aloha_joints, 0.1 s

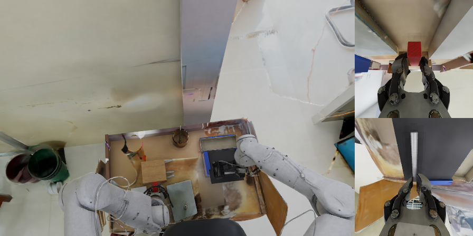R joints 1 -42 -19 -90 -20 -45 66, 383 -261 102, -14 0 -99, 99 3 -14, 9. L joints -9 -81 55 -111 85 -33 -49, 335 112 50, 48 2 -88, -5 100 -1, 26. Camera 185 26 1280, 38 -3 -93, -8 -100 0
[-0.153, -1.411, 0.967, -1.935, 1.484, -0.570, -0.863, 0.22, 0.011, -0.731, -0.325, -1.573, -0.355, -0.788, 1.148, 0.07]

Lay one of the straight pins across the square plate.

[-0.153, -1.411, 0.967, -1.935, 1.484, -0.570, -0.863, 0.00, 0.024, -0.737, -0.338, -1.573, -0.352, -0.784, 1.143, 0.00]
